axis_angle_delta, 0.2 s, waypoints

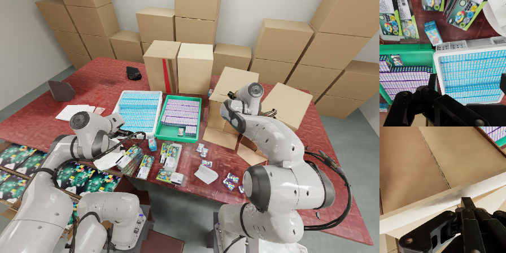R 667 -284 447, 68 3 -73, 36 86 36, 0. L 353 360 394, 47 2 -88, 2 100 3, 88. Camera -114 -45 1078, 64 4 -77, 9 -100 2

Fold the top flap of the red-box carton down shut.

right position: -2.3 0.1 -6.8; rotation: 0.18 0.94 -0.31 3.3; gripper: 0.0
left gripper: 8.8
